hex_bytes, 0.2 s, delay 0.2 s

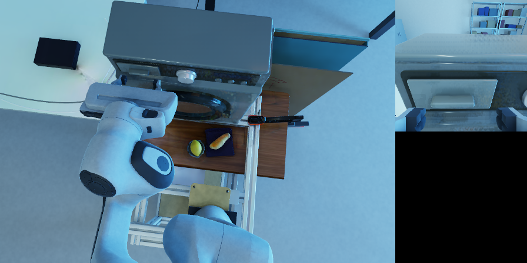R -141 639 243, 13 48 87, 99 -2 -14, 69. Camera 1081, 0 98 19, 100 0 0

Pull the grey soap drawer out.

7DA86179A7BA8377FA2DE
